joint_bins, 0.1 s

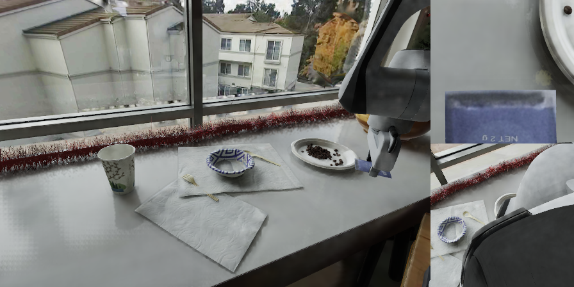R joints 3 9 -40 -165 35 169 -44, 229 -243 87, 0 1 -100, 30 -95 -1, 64. Camera 169 423 405, 62 -63 -46, -70 -71 2

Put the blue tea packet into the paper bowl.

130 130 129 131 127 126 132 197
